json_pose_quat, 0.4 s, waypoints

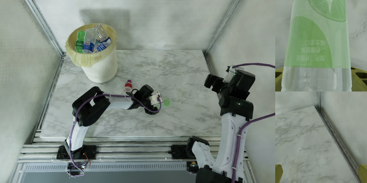R 267 -412 296, 78 -32 -54, -38 -93 0, 93. L 272 -136 19, 15 -67 -73, -97 -23 1, 56. Camera -110 -9 851, 51 -1 -86, -1 -100 1
{"right": {"position": [0.267, -0.412, 0.296], "rotation": [0.093, 0.862, -0.167, 0.469], "gripper": 0.093}, "left": {"position": [0.272, -0.136, 0.019], "rotation": [0.233, 0.730, -0.574, 0.287], "gripper": 0.056}}

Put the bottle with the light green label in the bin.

{"left": {"position": [0.280, -0.124, 0.071], "rotation": [0.218, 0.755, -0.547, 0.290], "gripper": 0.016}}
